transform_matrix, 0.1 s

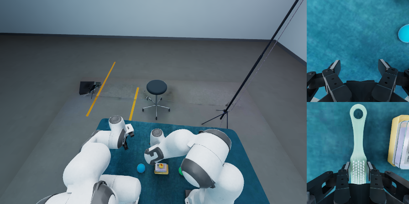R 296 56 52, -2 1 -100, -100 -3 2, 31. L 304 297 182, 1 1 -100, -85 -53 -1, 72. Camera -103 57 1121, 67 3 -74, 6 -100 0
right matrix: 0.028 -0.999 -0.022 0.296 -1.000 -0.028 0.007 0.056 -0.007 0.022 -1.000 0.052; gripper: 0.031
left matrix: 0.531 -0.847 0.007 0.304 -0.847 -0.531 0.013 0.297 -0.007 -0.013 -1.000 0.182; gripper: 0.072

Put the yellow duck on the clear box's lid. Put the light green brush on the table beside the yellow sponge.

right matrix: 0.003 -1.000 -0.004 0.303 -1.000 -0.003 -0.003 0.061 0.003 0.005 -1.000 0.027; gripper: 0.000
left matrix: 0.505 -0.863 -0.001 0.298 -0.863 -0.505 -0.004 0.294 0.003 0.003 -1.000 0.186
